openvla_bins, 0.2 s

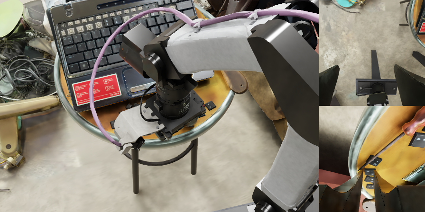R 56 27 790, 2 51 86, -58 -69 43, 16. L -361 -84 503, -13 4 99, 97 -22 13, 87. Camera 713, 0 -50 -87

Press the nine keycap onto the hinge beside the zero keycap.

128 126 126 130 128 129 93 128 128 128 128 128 128 255
